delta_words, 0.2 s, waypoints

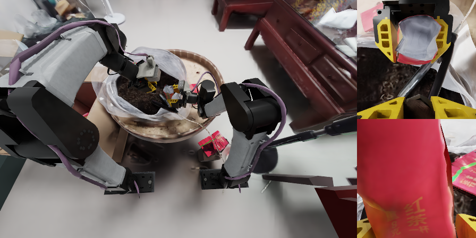R -31 441 337, -98 3 17, 17 -15 97, 57. L -99 356 320, 61 78 9, -11 20 -97, 20. Camera 981, 2 91 42, 100 -2 0

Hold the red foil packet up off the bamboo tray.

R left 4 up 16 near 3 tipaway 4 ccw 2 tipleft 2 close 5 L right 8 up 31 near 12 tipaway 3 cw 1 tipright 3 close 6
